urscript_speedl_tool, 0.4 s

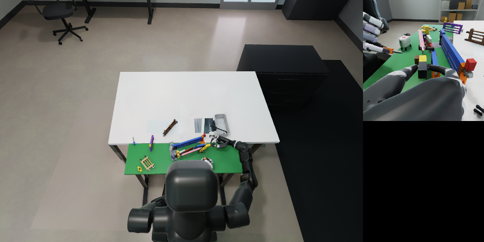R 222 1158 581, -92 26 -29, -29 4 96, 21, tips 2 92 166, 2 133 185, -10 96 122, -27 101 119, -48 106 117. L 173 1172 474, 0 42 91, 79 -55 26, 13, tips -4 107 162, -3 142 170, 7 110 114, 24 113 115, 42 111 114. Camera 1249, 1 83 56, 100 -1 0

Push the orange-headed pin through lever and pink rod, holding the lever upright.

speedl(in_tool([-0.003, -0.002, 0.005, -0.01, -0.02, -0.01]), a=5) # right
rq_move(255) # right
set_thumb([0.000, 0.004, -0.002]) # right
set_index([0.000, -0.008, -0.002]) # right
set_middle([0.000, 0.000, 0.000]) # right
set_ring([0.000, 0.000, 0.000]) # right
set_little([0.000, 0.000, 0.000]) # right
speedl(in_tool([0.000, 0.000, 0.000, 0.00, 0.00, 0.00]), a=5) # left
rq_move(255) # left
set_thumb([0.000, 0.000, 0.000]) # left
set_index([0.000, 0.000, 0.000]) # left
set_middle([0.000, 0.000, 0.000]) # left
set_ring([0.000, 0.000, 0.000]) # left
set_little([0.000, 0.000, 0.000]) # left
